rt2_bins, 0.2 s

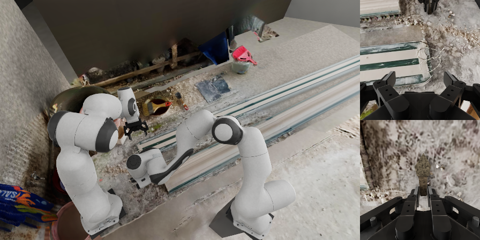R 167 205 23, 8 4 -100, -53 85 -1, 14. L 397 249 108, -42 -14 -90, -33 94 0, 85. Camera -185 -21 1215, 54 1 -84, 2 -100 0

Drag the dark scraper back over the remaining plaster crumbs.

0 134 117 129 128 128 128 254 128 128 128 128 128 128 0
